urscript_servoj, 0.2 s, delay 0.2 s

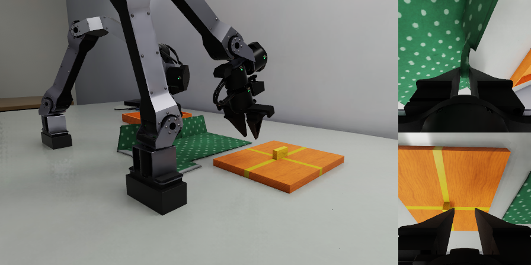R joints -8 78 39 -26 -2 -5, 290 -324 93, 43 -2 -90, 5 100 0, 33. L joints -62 123 93 -65 -33 -55, 265 -6 95, 45 31 -84, 7 92 37, 12. Camera -298 -708 260, 70 68 -23, 70 -72 0
servoj([-0.1385, 1.3552, 0.6741, -0.4565, -0.0397, -0.0792]) # right
rq_move(158) # right
servoj([-1.0775, 2.1383, 1.6243, -1.1365, -0.5831, -0.9544]) # left
rq_move(221) # left

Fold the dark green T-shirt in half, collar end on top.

rq_move(156) # right
servoj([-1.1232, 2.3501, 1.7896, -1.1761, -0.6105, -1.0102]) # left
rq_move(128) # left
